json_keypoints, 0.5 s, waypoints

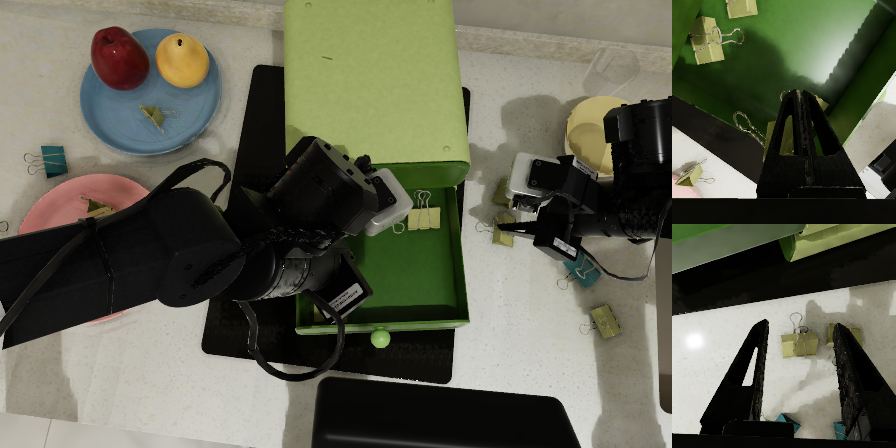R 389 -152 127, 20 53 -82, 97 -24 8, 37. L 300 42 199, 25 -36 -90, -79 -61 2, 2. Camera 170 40 760, 28 2 -96, 9 -100 0
{"right": {"points": [365.4, -215.4, 226.0, 361.4, -144.9, 124.8, 416.9, -158.8, 129.2]}, "left": {"points": [269.9, 84.7, 306.9, 291.4, 35.4, 199.0, 308.5, 48.7, 198.5]}}

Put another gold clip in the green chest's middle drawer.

{"right": {"points": [387.3, -227.9, 188.0, 371.4, -162.0, 84.8, 428.2, -171.4, 86.2]}, "left": {"points": [276.5, 32.0, 296.8, 281.5, -3.6, 181.8, 297.4, 8.5, 180.5]}}
